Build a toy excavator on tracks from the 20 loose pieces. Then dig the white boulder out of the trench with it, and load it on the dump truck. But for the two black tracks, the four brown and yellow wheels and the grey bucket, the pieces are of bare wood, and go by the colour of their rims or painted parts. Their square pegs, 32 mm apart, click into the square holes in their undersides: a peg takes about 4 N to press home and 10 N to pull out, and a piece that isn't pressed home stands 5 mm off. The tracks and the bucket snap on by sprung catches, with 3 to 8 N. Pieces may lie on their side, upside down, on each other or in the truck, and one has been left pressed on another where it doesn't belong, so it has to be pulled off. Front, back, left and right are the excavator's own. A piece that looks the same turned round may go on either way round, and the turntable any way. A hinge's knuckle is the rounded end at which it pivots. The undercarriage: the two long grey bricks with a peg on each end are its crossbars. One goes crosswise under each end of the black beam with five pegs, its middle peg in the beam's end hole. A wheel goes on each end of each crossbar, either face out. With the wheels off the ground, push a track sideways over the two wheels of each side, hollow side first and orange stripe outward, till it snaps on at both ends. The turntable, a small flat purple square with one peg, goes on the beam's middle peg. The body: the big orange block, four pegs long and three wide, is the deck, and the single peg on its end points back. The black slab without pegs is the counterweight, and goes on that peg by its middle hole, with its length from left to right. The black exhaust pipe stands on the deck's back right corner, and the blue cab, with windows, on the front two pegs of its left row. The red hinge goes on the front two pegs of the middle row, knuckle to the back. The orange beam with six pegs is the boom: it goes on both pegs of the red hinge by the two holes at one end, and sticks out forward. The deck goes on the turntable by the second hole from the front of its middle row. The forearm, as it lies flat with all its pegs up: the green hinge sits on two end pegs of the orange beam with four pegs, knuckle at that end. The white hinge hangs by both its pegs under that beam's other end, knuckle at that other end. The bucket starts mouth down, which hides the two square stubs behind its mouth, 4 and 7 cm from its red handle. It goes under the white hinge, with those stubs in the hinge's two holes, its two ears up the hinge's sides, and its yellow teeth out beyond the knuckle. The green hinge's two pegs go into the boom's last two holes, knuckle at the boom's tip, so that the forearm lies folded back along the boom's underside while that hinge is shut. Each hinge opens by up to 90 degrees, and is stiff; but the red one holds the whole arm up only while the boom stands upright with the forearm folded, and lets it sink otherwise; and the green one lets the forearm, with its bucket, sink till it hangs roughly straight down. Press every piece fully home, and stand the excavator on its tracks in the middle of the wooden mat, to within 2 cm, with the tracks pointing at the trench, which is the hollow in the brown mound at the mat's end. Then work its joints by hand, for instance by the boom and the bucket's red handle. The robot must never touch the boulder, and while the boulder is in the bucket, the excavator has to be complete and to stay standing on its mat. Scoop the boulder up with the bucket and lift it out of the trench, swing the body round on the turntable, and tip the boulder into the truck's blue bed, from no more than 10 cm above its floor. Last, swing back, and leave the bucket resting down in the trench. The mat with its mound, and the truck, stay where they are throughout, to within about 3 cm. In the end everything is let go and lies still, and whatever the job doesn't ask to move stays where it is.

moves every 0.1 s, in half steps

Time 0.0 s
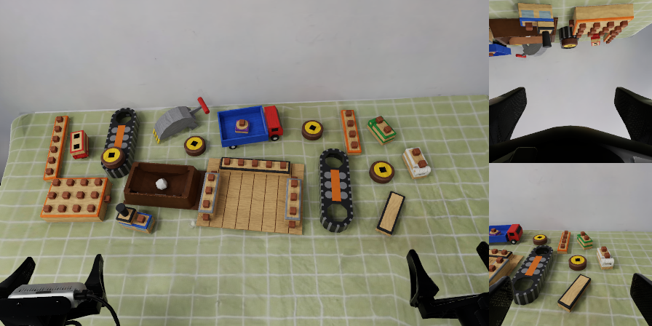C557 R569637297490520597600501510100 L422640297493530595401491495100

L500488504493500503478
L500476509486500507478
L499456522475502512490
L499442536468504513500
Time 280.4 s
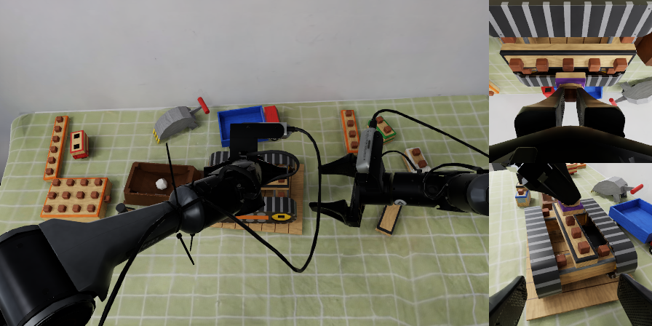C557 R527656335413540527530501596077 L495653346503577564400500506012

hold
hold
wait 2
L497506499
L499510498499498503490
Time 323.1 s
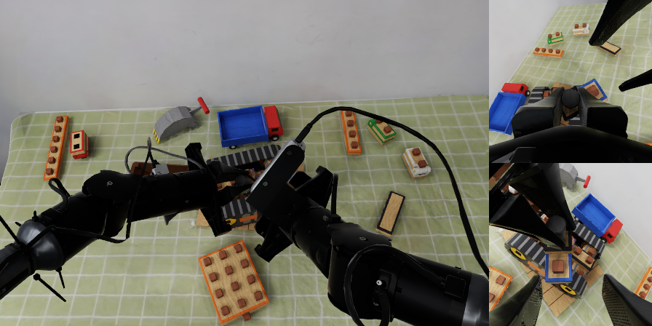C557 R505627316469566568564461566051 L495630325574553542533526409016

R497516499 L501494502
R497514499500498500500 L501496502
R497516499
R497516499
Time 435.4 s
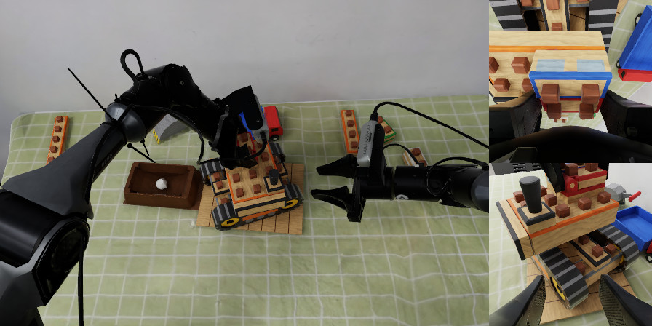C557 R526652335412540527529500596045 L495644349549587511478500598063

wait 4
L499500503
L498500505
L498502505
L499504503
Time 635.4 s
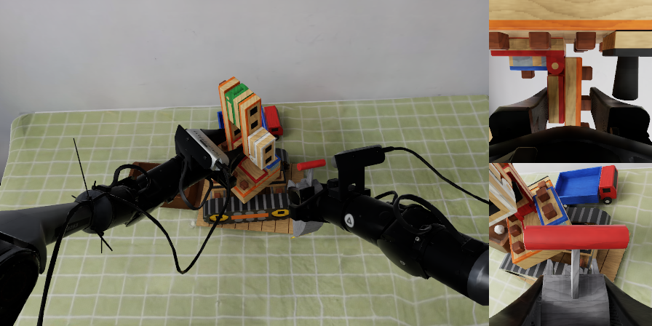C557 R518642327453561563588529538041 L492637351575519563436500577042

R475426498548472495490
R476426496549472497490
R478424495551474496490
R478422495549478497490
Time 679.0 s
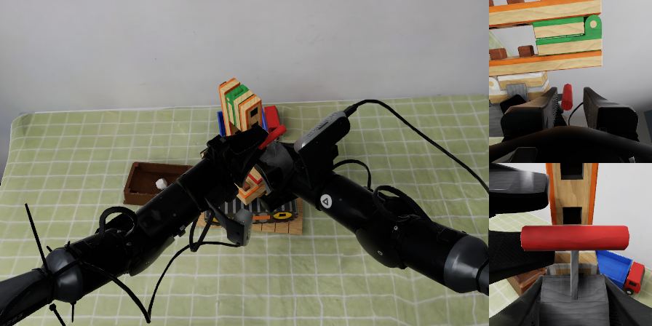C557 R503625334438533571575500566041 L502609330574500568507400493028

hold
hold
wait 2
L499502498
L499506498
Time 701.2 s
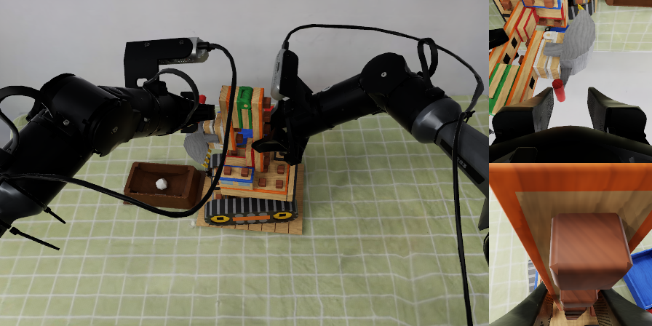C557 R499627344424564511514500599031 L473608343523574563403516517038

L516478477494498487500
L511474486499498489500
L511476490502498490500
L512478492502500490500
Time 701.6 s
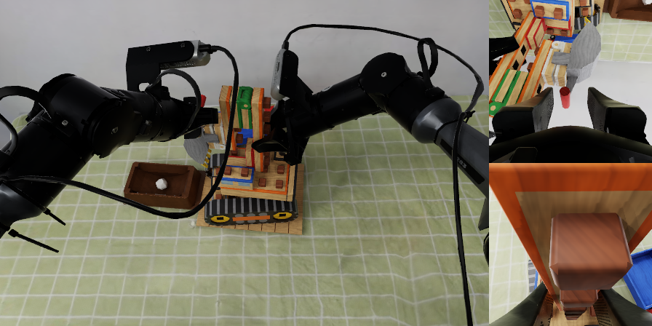C557 R499627344424564511514500599031 L475609340524576560403519515038

L514482491499500489500
L514486491498500490500
L512486492498500490500
L509484496501500493500
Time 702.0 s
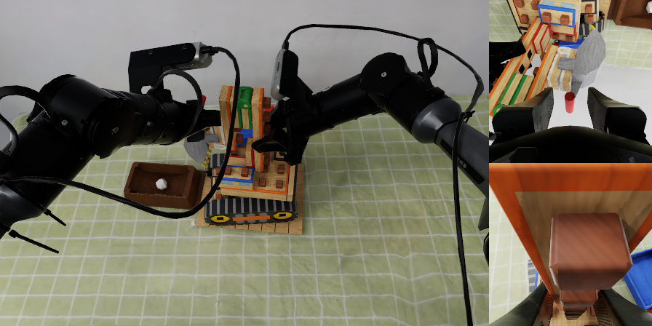C557 R499627344424564511514500599031 L476609339526578557404522514038

L506482499504500494500
L505480502505498496500
L504480503505498496500
L504480503505500496500
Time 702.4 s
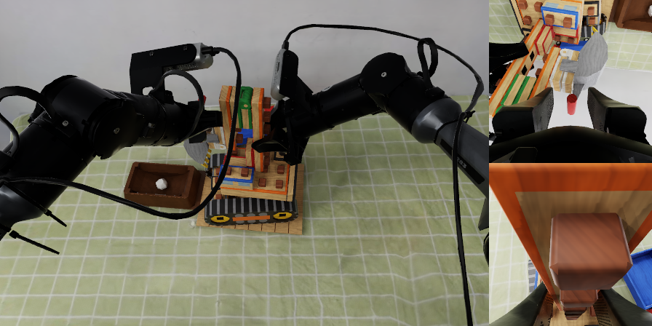C557 R499627344424564511514500599031 L476609338527578557404523513038

L502480504505500496500
L502482504505500496500
L502484504
L499488503
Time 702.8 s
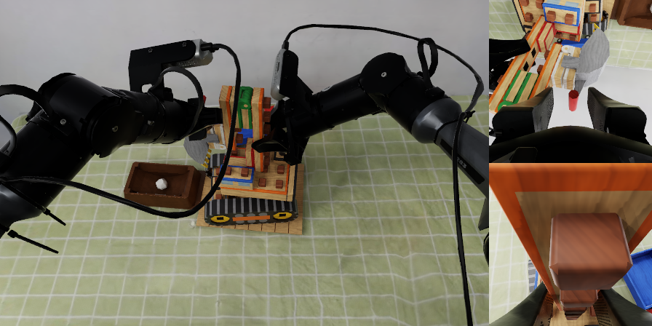C557 R499627344424564511514500599031 L477608338527577558404524514038

L501492502
L500496500
hold
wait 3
L495504504501500497500
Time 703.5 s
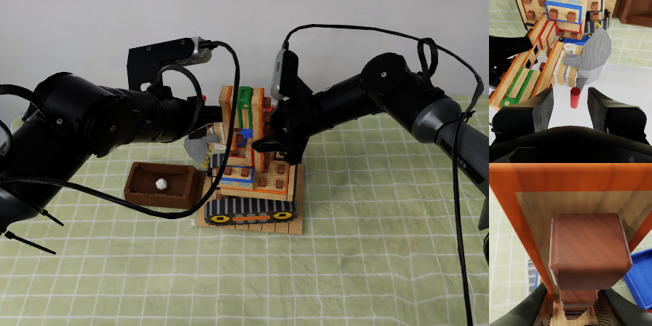C557 R499627344424564511514500599031 L477607338528576558404525514038

L490508507501500493500
L493516510501502493500
L501522511
L506520508
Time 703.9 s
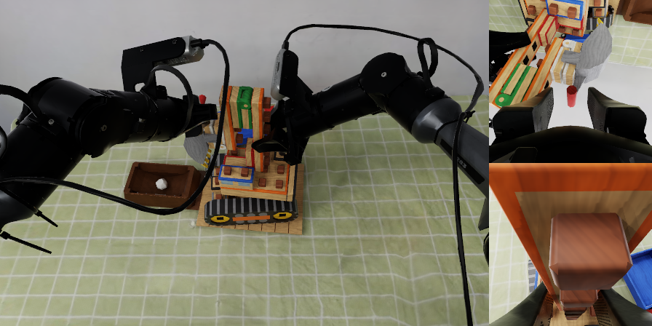C557 R499627344424564511514500599031 L476608340532574560405529514038

L506520508
L505526511
L505530511
L505532511495500504500
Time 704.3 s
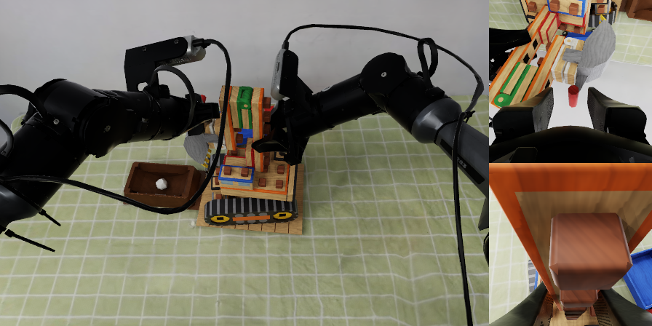C557 R499627344424564511514500599031 L477608341532573560406530515038

L504530509495500504500
L503526507
L502522504
L501520502
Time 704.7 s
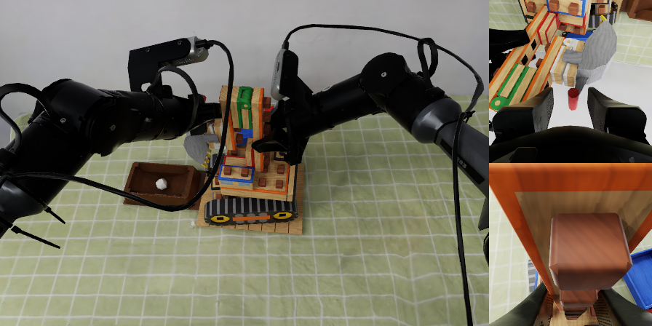C557 R499627344424564511514500599031 L477609342532573560406530515038

L501520502
L499520503
L499516503
L500510500
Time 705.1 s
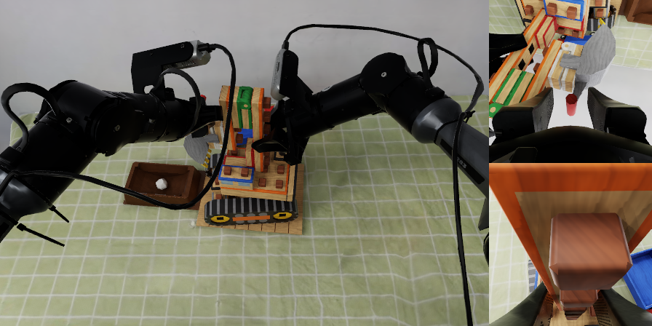C557 R499627344424564511514500599031 L477612342532574559405529514038

L500504500
hold
L500500500500500500495
L500500500500500500495
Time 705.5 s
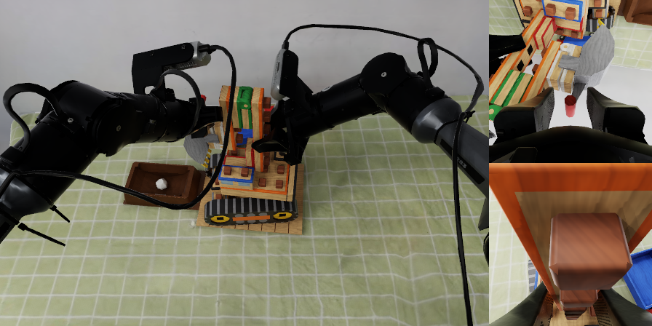C557 R499627344424564511514500599031 L477612342531575559405528514035

L500500500500500500494
L500500500500500500494
L500500500500500500494
L500500500500500500494
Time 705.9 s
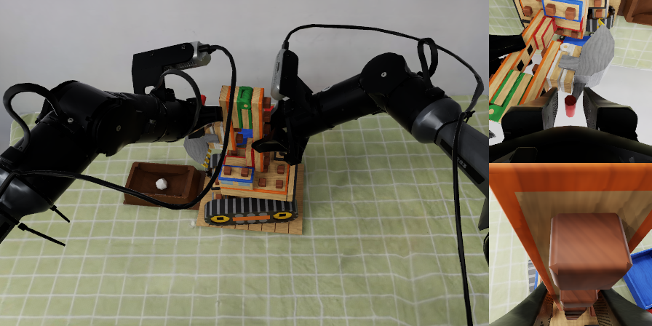C557 R499627344424564511514500599031 L477612342531575559405528514026

L500500500500500500494
L500500500500500500494
L500500500500500500494
L500500500500500500494
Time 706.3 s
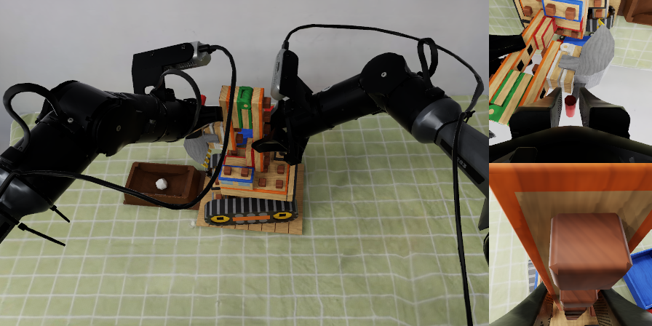C557 R499627344424564511514500599031 L477612342531575559405528514017

L500500500500500500494
L500500500500500500494
L500500500500500500495
L500500500500500500495
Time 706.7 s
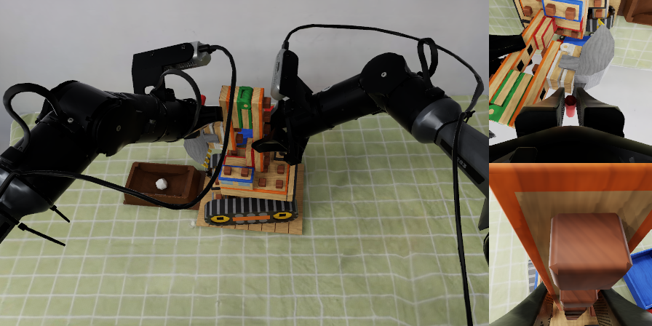C557 R499627344424564511514500599031 L477612342531575559405528514012

L500500500500500500495
L500500500500500500495
L500500500500500500507
hold
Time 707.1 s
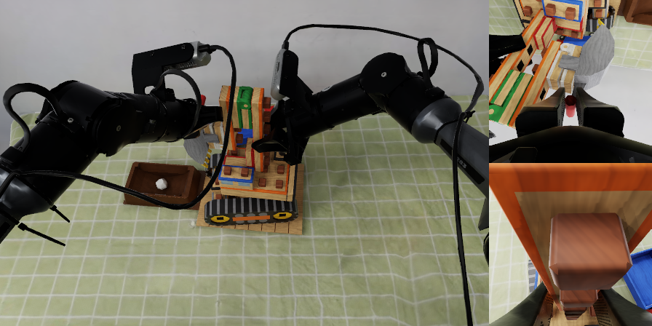C557 R499627344424564511514500599031 L477612342531575559405528514011

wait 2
R498500501 L497502499
R497500499 L493502499
R494500501 L487504501
R492500502 L483508501
R487500501 L472512502
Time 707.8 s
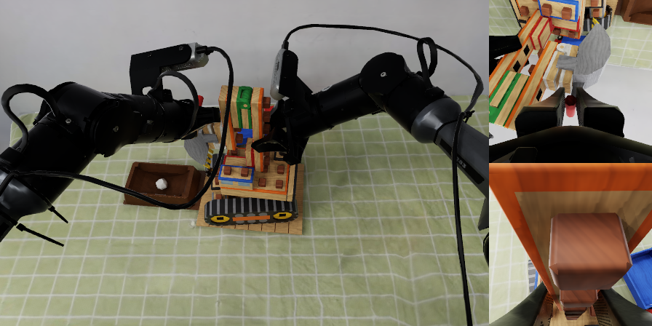C557 R499627344424564511514500599031 L476613343531575559405528514012

R481498502 L468512502
R477500502 L466514503
R475500503 L466514503
R475502503 L466512503
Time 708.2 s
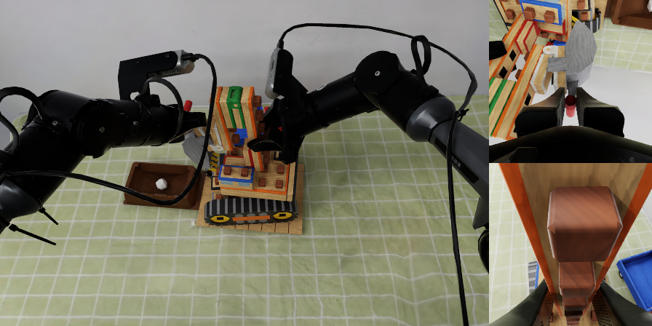C557 R498627344424564511514500599031 L471616344530575558405527514012

R473502504 L466510503
R473504504 L466506503
R475504503 L466502503
R478506504 L464494504
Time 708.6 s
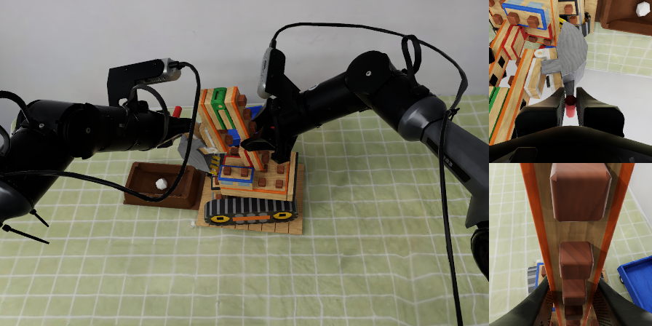C557 R495627344424564511514500599031 L465620344531576557405527514012

R479506503 L464488504
R481506502 L464484504
R481508502 L464482504
R484508503 L464482504
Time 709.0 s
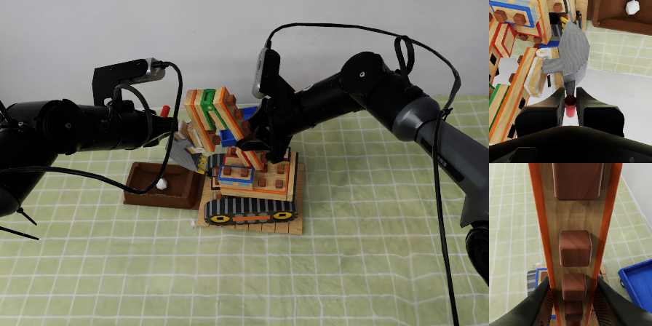C557 R493627345424564511514500599031 L460620345531576557405528515012

R484508503 L463484502
R484508503 L465484501
R484510503 L466482503
R484510503 L468484502
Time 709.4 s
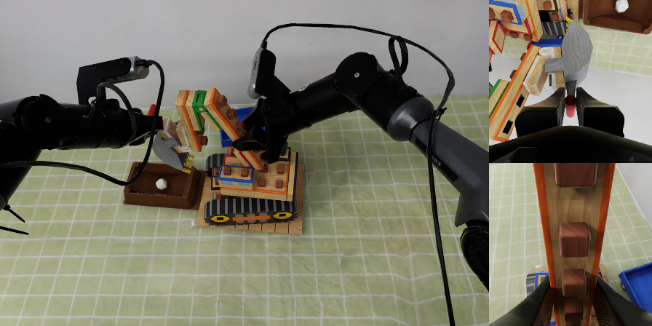C557 R491627345424564511514500599031 L454620346531576557405528514012

R484510503 L468486502
R483512501 L468494502
R481514502 L470502501
R479516503 L470510503
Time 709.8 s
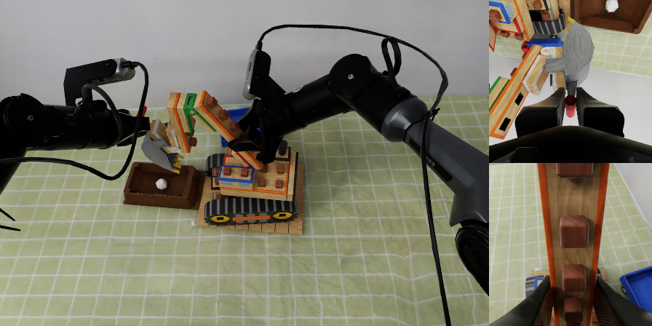C557 R489628345424564511514499599031 L449621346531576557405528514012

R479518503 L470514503
R480520505 L471514505
R480520505 L472516506
R485518505 L480510505
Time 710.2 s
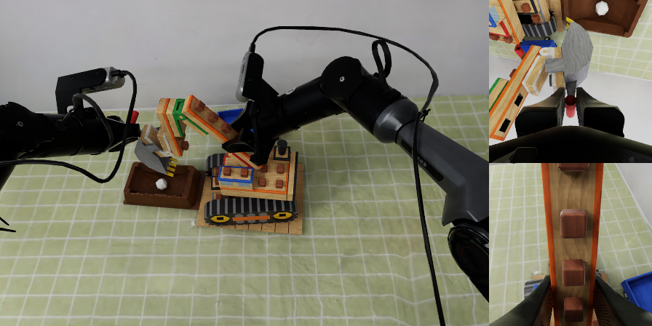C557 R487629345424564511513499599031 L445625347531575558405529514012

R486518504 L485510505
R488520503 L487510506
R489520505 L487510506
R489518505 L489506505
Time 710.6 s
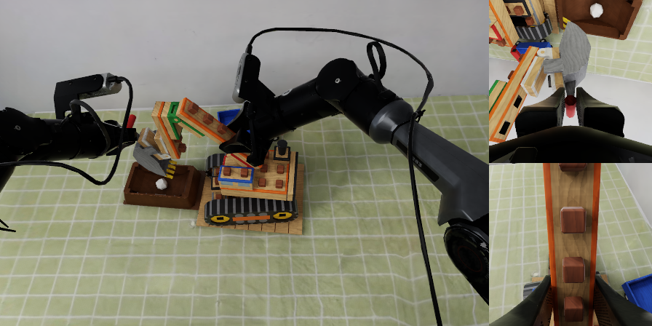C557 R485630345424564511513499599031 L443627347532575558405529514012

R489520505 L489506505
R489520505 L489506505
R491520504 L491504504
R491520504 L493504503
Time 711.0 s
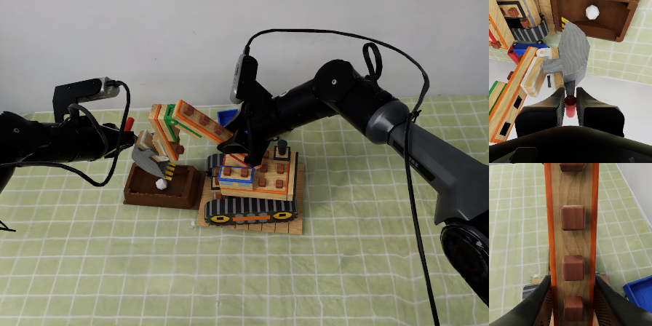C557 R484630346424564511513499599031 L441629347532575558405529514012

R493520503 L493502503
R493520503 L495500504
R495518504 L495496504
R495516504 L497494504
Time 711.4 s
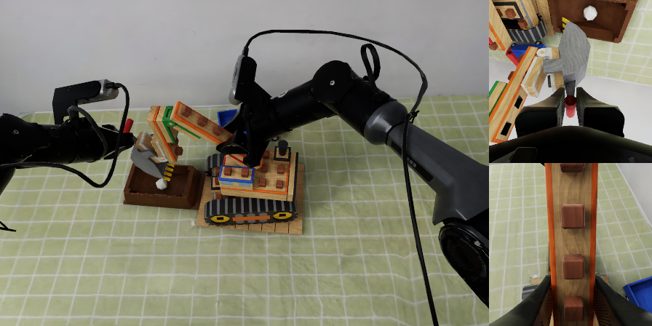C557 R484631346424564511513499599031 L440630347531575558405529514012

R495516503 L499494503
R497516504 L499494503
R497514504 L501492502
R499512503 L501494502
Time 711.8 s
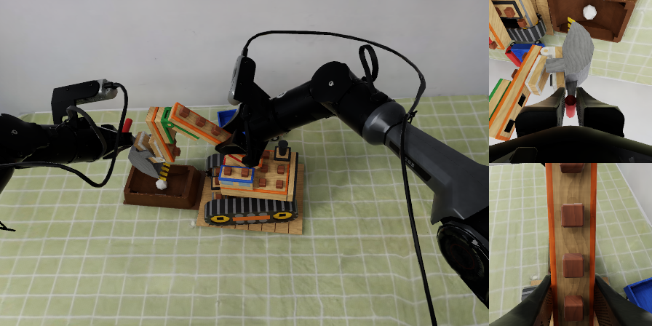C557 R483631346423563511514499599031 L440630347532575558405529514012

R501512502 L503494501
R500512500 L500496500
R501510502
R503508501
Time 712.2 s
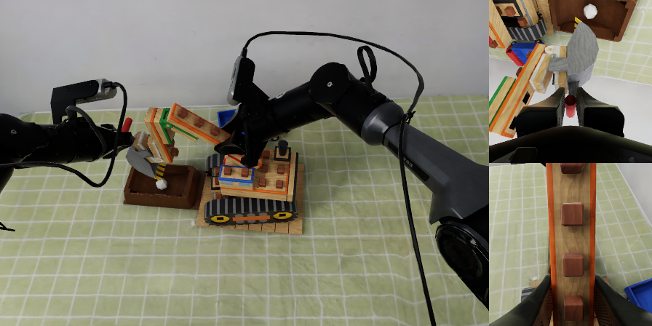C557 R483631346423563511514499599031 L440630348532575558405529514012

R502508499
R502506499
R501506497
R503504496
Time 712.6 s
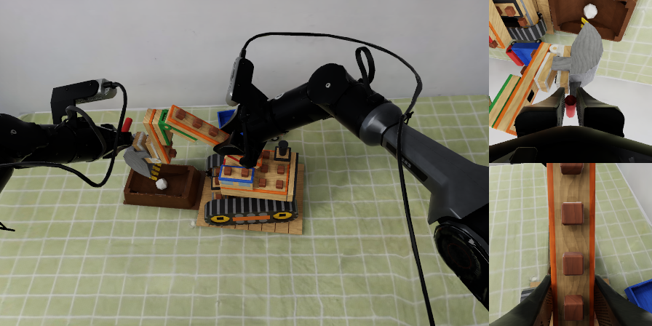C557 R483632346423563511514499599031 L440630348532575558405529515012

R503504496
R503504496
R501502497 L500500500
R500502500 L498504501
R497504499 L496508502
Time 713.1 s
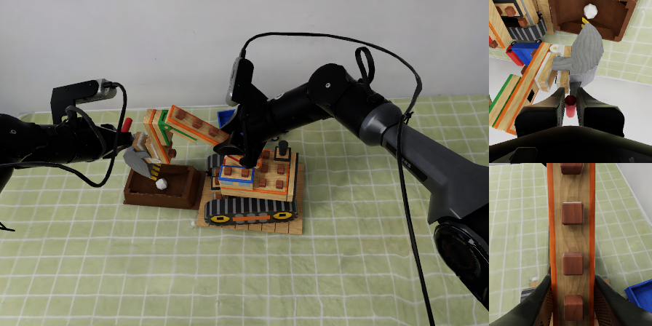C557 R483632346423563511514499599031 L440630348532574558406530514012

R494504501 L496512502
R492508502 L494518501
R490512502 L492524502
R488514503 L490528502
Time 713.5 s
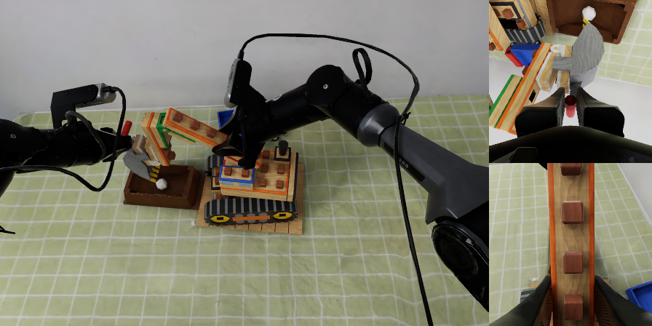C557 R482633346423563511513499599031 L439632347532574559406530515012

R488516503 L491532504
R488516503 L493534503
R488516503 L495534504
R490514502 L497530504
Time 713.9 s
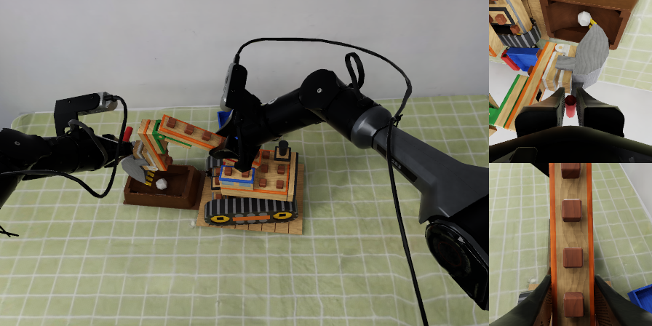C557 R480635346424564511513499599031 L439637347532574559406530515012

R492512502 L497526504
R495510503 L497522504
R496508502 L497518504
R498506501 L496514502
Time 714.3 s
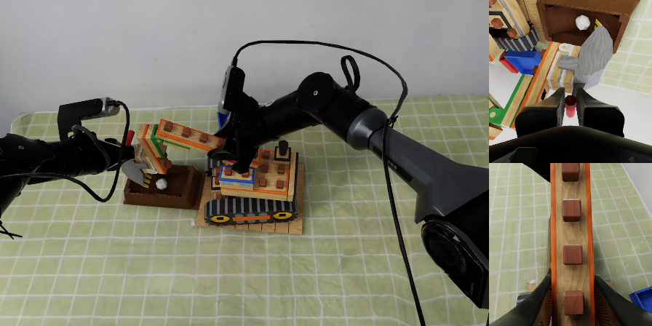C557 R479636346424564511513499599031 L438639347533574559406530515012

R498504501 L493512503
L488512503
L486512504
L482514504
